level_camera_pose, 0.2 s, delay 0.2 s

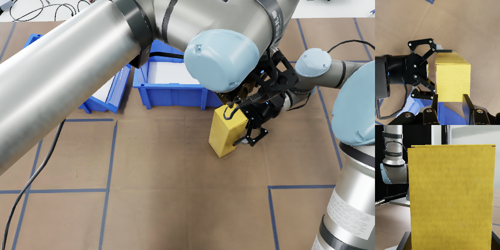R 103 654 297, -86 -1 -52, -52 0 86, 88. L 114 499 310, 1 100 1, -86 1 -51, 34. Camera 771, 0 90 44, 100 0 0
R526664324414499448448500586088 L528625328501600501414501449034

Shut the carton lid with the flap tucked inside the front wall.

R527663325 L523618327501600501414501449034
